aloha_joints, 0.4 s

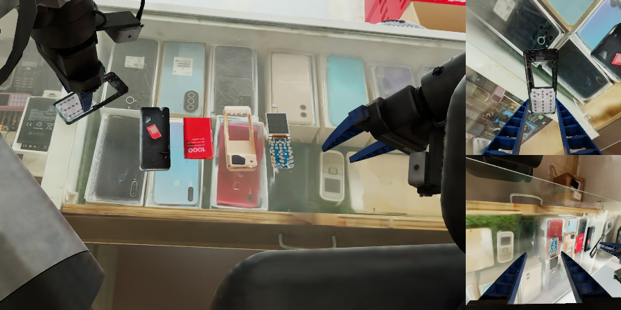R joints -88 -78 87 -114 64 -44 -46, 343 -77 68, 0 55 -83, -1 83 55, 60. L joints -95 61 -101 -62 -66 -71 -53, 469 324 24, 0 0 -100, -80 -60 0, 42. Camera -14 188 690, 49 -14 -86, -7 -99 12
[-1.658, 1.067, -1.765, -1.085, -1.150, -1.231, -0.928, 0.42, -1.534, -1.359, 1.520, -1.996, 1.109, -0.775, -0.803, 0.59]

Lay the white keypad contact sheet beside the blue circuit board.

[-1.650, 1.064, -1.765, -1.083, -1.149, -1.225, -0.928, 0.41, -1.481, -1.423, 1.501, -2.034, 1.063, -0.740, -0.876, 0.59]
